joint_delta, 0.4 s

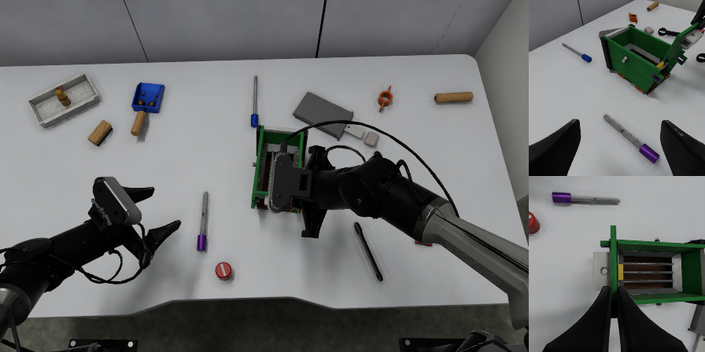R joints 39 89 -59 11 36 -56, 272 -39 167, 25 46 -85, 97 -11 22, 5. L joints 10 70 -19 92 -44 -49, 252 187 153, 54 -66 -52, -77 -64 1, 73. Camera 9 2 853, 40 0 -92, -1 -100 -1

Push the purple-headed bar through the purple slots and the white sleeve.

R482492521563478434495 L504504498503510497499
